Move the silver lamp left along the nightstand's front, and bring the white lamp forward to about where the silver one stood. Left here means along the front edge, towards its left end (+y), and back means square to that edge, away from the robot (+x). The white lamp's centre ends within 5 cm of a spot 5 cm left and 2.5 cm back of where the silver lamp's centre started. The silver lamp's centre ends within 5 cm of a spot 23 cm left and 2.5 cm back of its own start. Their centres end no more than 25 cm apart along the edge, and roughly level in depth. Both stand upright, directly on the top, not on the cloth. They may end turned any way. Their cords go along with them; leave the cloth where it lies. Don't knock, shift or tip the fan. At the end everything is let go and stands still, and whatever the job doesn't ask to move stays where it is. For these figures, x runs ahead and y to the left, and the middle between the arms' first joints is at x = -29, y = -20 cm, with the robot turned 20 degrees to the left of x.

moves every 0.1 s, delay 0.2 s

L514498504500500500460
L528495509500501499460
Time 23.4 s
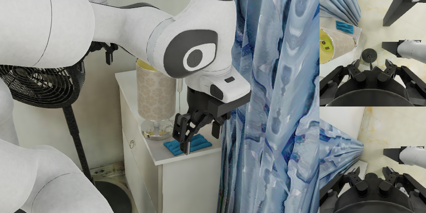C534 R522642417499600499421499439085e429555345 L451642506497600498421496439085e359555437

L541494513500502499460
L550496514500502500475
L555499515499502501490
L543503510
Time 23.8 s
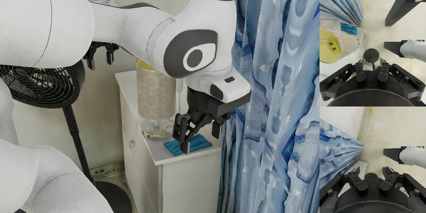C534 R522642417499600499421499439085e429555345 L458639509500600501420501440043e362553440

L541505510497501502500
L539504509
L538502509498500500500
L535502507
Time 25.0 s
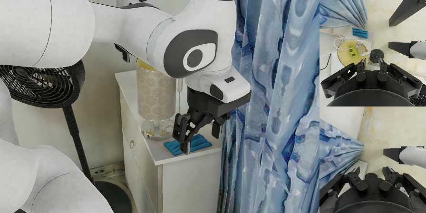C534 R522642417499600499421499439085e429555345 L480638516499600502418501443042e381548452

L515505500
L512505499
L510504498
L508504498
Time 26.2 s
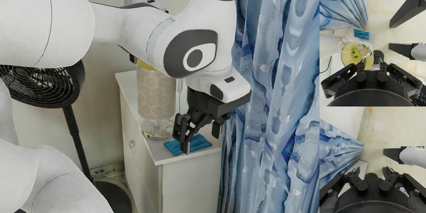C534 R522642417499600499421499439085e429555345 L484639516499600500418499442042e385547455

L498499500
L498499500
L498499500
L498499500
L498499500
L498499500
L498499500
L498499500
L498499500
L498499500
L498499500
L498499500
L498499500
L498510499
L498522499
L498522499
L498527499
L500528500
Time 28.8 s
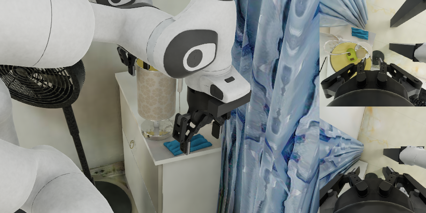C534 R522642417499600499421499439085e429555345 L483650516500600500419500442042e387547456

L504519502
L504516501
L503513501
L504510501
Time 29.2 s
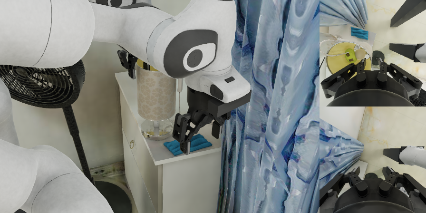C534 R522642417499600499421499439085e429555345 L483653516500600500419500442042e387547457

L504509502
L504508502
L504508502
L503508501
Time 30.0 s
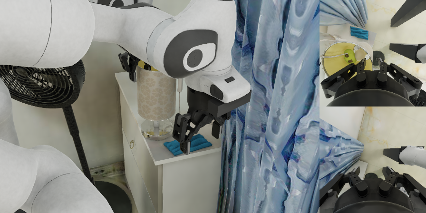C534 R522642417499600499421499439085e429555345 L484656516499600500419499442042e389547458

L501497500
L501497500
L501497500
L500497500
L500497500
L499498499
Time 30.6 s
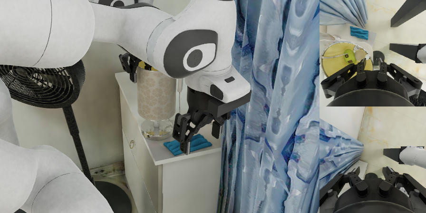C534 R522642417499600499421499439085e429555345 L484656516499600500419499442042e390547458

hold
L498499499
L498499500
L498499500
L498499500
L498499500
L498499500
L498499500
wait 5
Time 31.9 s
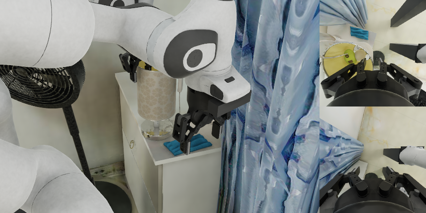C534 R522642417499600499421499439085e429555345 L484655516499600500418499442042e390547458

hold
hold
L500501500500501499460
L500501500500501499460
L500501500500501499460
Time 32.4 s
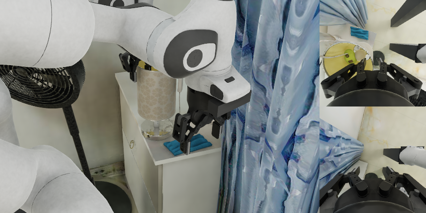C534 R522642417499600499421499439085e429555345 L484655516499600500418499442040e389547458

L500501500500501499476
L500501500500501499491
hold
hold
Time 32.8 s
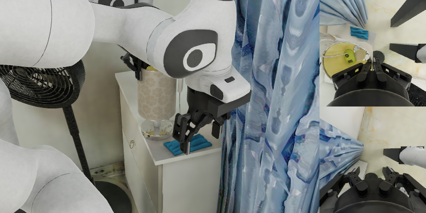C534 R522642417499600499421499439085e429555345 L484655516499600500419499442005e389547458

hold
hold
hold
hold
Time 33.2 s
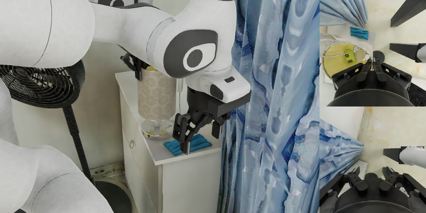C534 R522642417499600499421499439085e429555345 L484655516500600500418500443005e389547458

hold
L500494500
L500488501
L500482505
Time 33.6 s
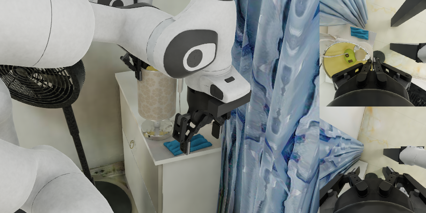C534 R522642417499600499421499439085e429555345 L484655517500600500418500443005e389547458

L499475509
L500476509
L501477508
L503480506
L504483504
L504484504
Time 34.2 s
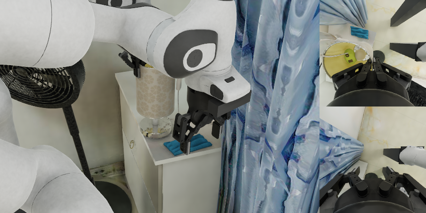C534 R522642417499600499421499439085e429555345 L482653518500600500418500443005e388547458

L504484504
L504486504
L503490503
L501495501
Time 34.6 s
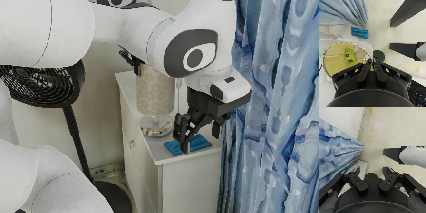C534 R522642417499600499421499439085e429555345 L483650518500600500418500443005e388547457

hold
L499502499
L499503499
L500503499
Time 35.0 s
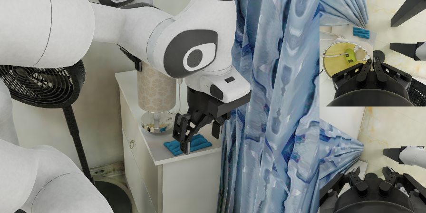C534 R522642417499600499421499439085e429555345 L484648519500600500418500443005e387547457

L500503500
L500503500
L498503508500499500496
L497503517500498500496
L495502531500496500496
L495502541500494500496
L497502550500492501496
L500503554501490501496
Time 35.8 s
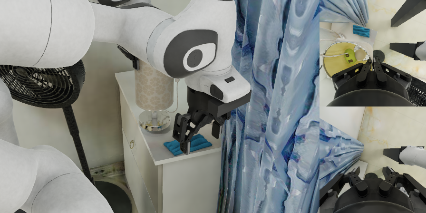C534 R522642417499600499421499439085e429555345 L480648524501600499420500440005e388547458

L504504548501492501496
L504504549501491502496
L504504550501491502496
L504503547501491502496
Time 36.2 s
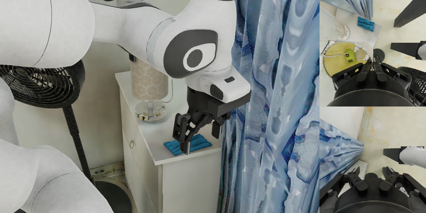C534 R522642417499600499421499439085e429555345 L478648537502600499426500432005e391548463

L503503549501490502496
L502503550501490502496
L503503547501490503496
L502503547500491503496
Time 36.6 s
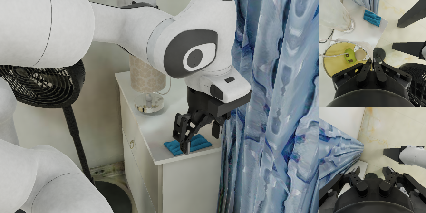C534 R522642417499600499421499439085e429555345 L477648549502600499431501427005e395548467

L503503544500492503496
L503504540500493502496
L505504529500495502496
L505508523500497502496
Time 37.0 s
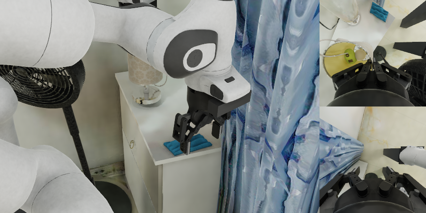C534 R522642417499600499421499439085e429555345 L475648563502600500438501422005e400550474

L505511518
L505513515
L505513515
L505512514
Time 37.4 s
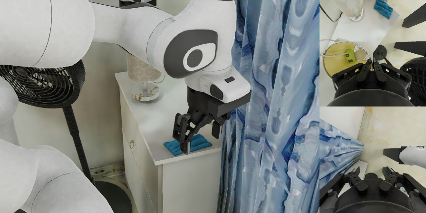C534 R522642417499600499421499439085e429555345 L474650567501600500439500420005e403551477

L506512513
L507512511
L508513509
L508513508
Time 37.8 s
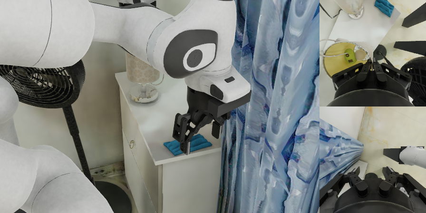C534 R522642417499600499421499439085e429555345 L474652569500600499440499420005e404552479

L508511507
L507508507
L507506506
L506505506
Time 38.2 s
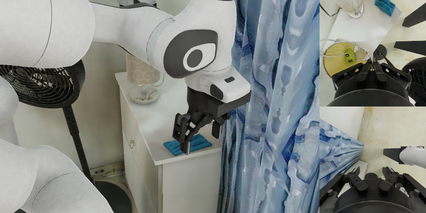C534 R522642417499600499421499439085e429555345 L474654570500600499440499420005e405553480

L506505506
L506505506
L506505505
L505505504
L504504502
L502504500
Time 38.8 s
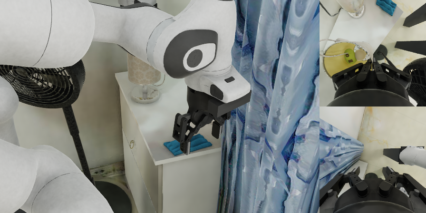C534 R522642417499600499421499439085e429555345 L475655571500600500440500420005e406553481

L501503499
L500503498
L500503497
L500503497
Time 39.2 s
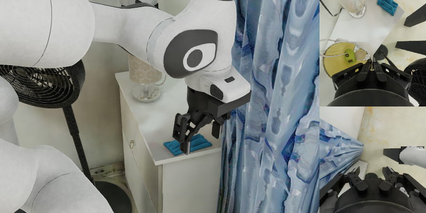C534 R522642417499600499421499439085e429555345 L476655572500600501440501420005e406553481

L500503497499500500537
L500503497499500500537
L500502497499500500537
L499501498500500501524
L498488499500500501512
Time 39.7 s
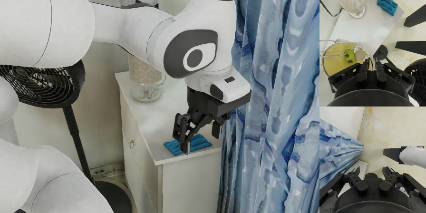C534 R522642417499600499421499439085e429555345 L476655571500600500440500420024e406553481

L497476500
L498457500
L498442498
L511439489498503499500
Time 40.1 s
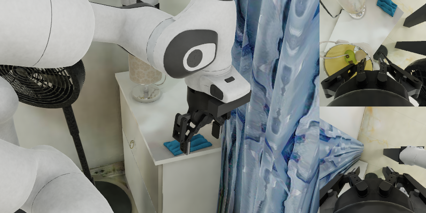C534 R522642417499600499421499439085e429555345 L477653572500600499439500420042e406553481

L524442481496507497500
L534461474494510495500
L539479473493512495500
L537493476493512496500
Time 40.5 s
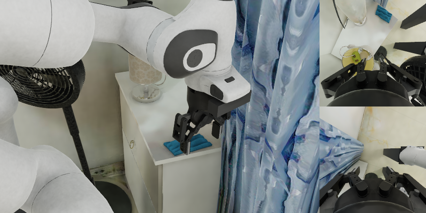C534 R522642417499600499421499439085e429555345 L482638569502600497436499423042e406553479

L537501479493513496500
L538503481492514495500
L533502485493513496500
L534500485492513496500
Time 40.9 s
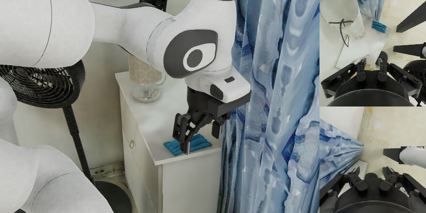C534 R522642417499600499421499439085e429555345 L494635560508599489426499433042e408553480

L536498484492514496500
L533497485493512496500
L535498485493512496500
L537498483493512496500
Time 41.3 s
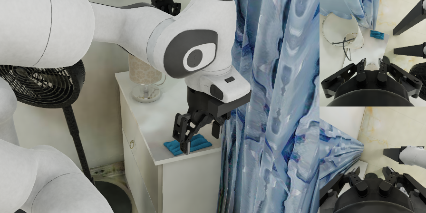C534 R522642417499600499421499439085e429555345 L507636553511597479416498446042e414557483

L537498483493512496500
L536498484494511496500
L532498487495509497500
L527498490496507498500
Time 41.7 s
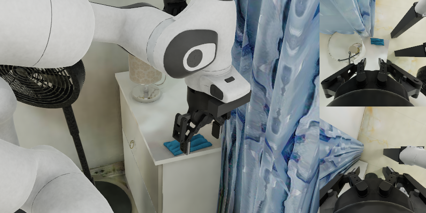C534 R522642417499600499421499439085e429555345 L517636547513595472411499455042e419560486

L522497492496505499500
L516496495497504499500
L512496497498503500500
L509496498
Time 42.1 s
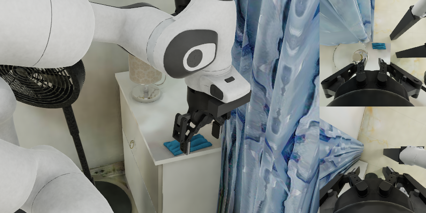C534 R522642417499600499421499439085e429555345 L526637543514593466407500463042e424564489

L508496497
L508496497
L508496496
L507496497
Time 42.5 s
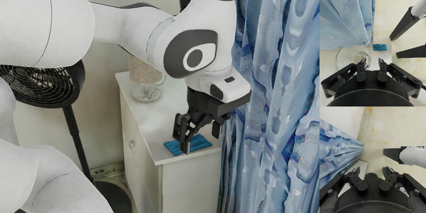C534 R522642417499600499421499439085e429555345 L529637542513593465406500465042e426566490

L506496498
L503495499
L501495500
L499495501
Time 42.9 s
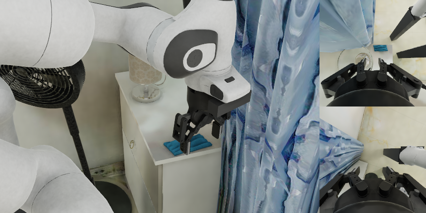C534 R522642417499600499421499439085e429555345 L532637540513593465406501466042e427566490

L499495501
L499496501499497501500
L499496501
L499498501
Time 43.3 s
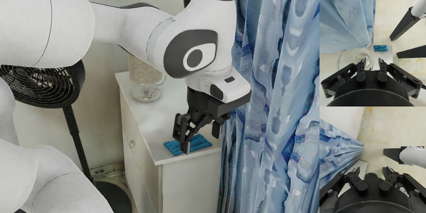C534 R522642417499600499421499439085e429555345 L532636540513593465406500465042e428567491

L498499501
hold
hold
hold
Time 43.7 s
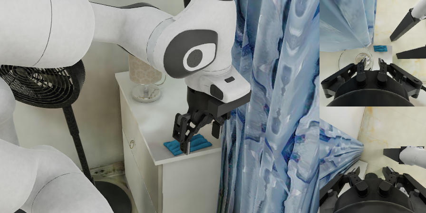C534 R522642417499600499421499439085e429555345 L532636540513593465407500464042e428567491

hold
hold
hold
hold
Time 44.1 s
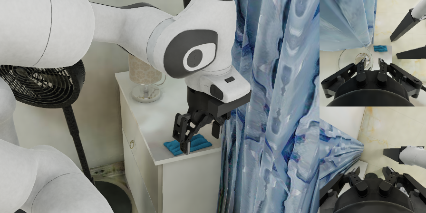C534 R522642417499600499421499439085e429555345 L531636541513593465407500464042e427567491

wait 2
L500510500
L500519500501500499500
L500519500
L500522500501501497500
L499521500502501496500
L499519500502502496500
L498517499502502496500
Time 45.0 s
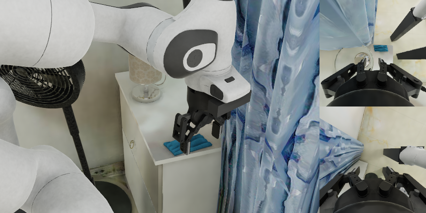C534 R522642417499600499421499439085e429555345 L532641541514593465407500463042e428567491

L497511499501502497500
L497508499501502497500
L497507499502502497500
L498508499502501496500
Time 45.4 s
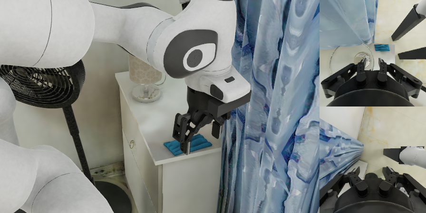C534 R522642417499600499421499439085e429555345 L532646541515593465407501463042e428567491

L498509499502501497500
L497510498501502497500
L496506498501502497500
L497503499501502497500
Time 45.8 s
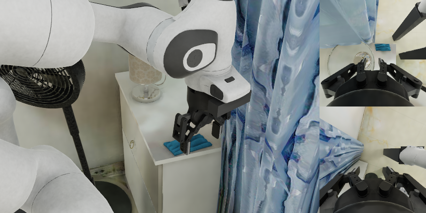C534 R522642417499600499421499439085e429555345 L532649541516593466407502463042e428567491

L497501499502502497500
L497500499502502498500
L497499499502502498500
L497499499502502498500
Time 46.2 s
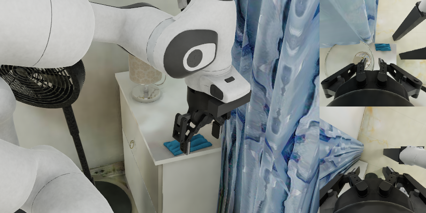C534 R522642417499600499421499439085e429555345 L532650541517592466407503463042e428567491

L496499498
L496498498
L496497498
L498497498
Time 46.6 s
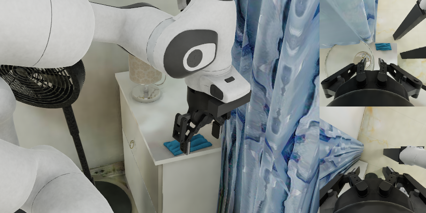C534 R522642417499600499421499439085e429555345 L532650541517593467407505464042e427566491

hold
hold
L501502501
L502502501
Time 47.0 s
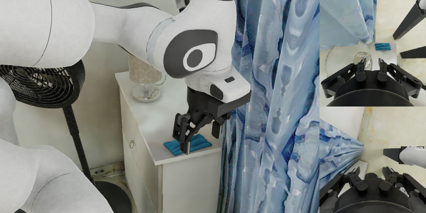C534 R522642417499600499421499439085e429555345 L531649540518593467407505465042e426565490

L502502501
L502501501
L502501501
L502501501
L502501501
L502501501
L502501501
L502501501
L502501501
L502501501
L502501501
L502500501
hold
L501499501
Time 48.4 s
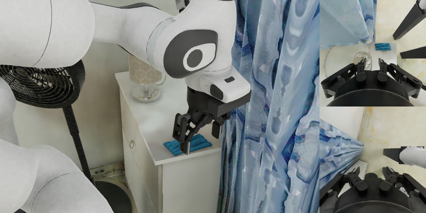C534 R522642417499600499421499439085e429555345 L531650540518593467407505464042e426565490

hold
hold
hold
hold
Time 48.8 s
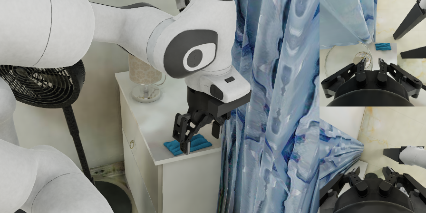C534 R522642417499600499421499439085e429555345 L531650541518593467407505464042e426566490

hold
L500500500499500500460
L500500500499500500460
L499500500499500500460
L499500500500500500476
L498499500500500500491
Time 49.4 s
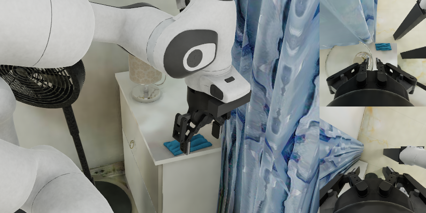C534 R522642417499600499421499439085e429555345 L532650541518593467407506464009e427566490

L498499500500500500494
L498499500500500500494
L498499500500500500493
hold
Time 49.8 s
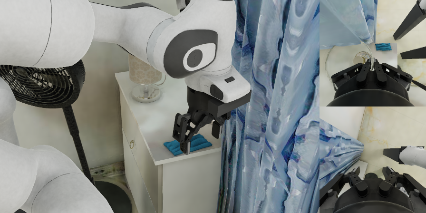C534 R522642417499600499421499439085e429555345 L532650541518592467407505464007e427566490

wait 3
L497493501
L495486503
L490480507
L487475511
L490476510
L494478507
L499481502
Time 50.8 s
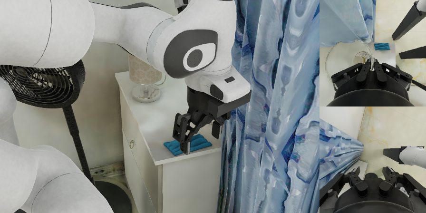C534 R522642417499600499421499439085e429555345 L528648543517592465407503464007e426566491

L501484499
L502487498
L501491498
L501496498
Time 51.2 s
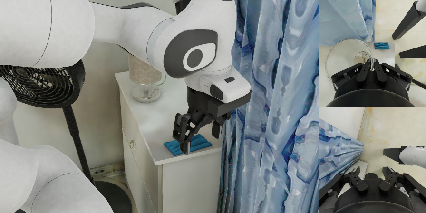C534 R522642417499600499421499439085e429555345 L528644544518592466407505464007e425565491

hold
L500503500
L500504500
L500504501
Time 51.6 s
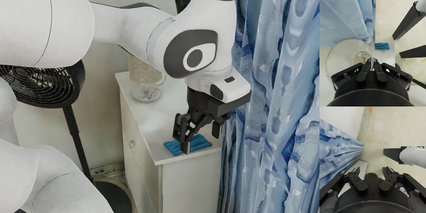C534 R522642417499600499421499439085e429555345 L528643543519592467407506465007e424564490

L500504501
L500504501
L500503501
L500502502
L501502502
L501501502
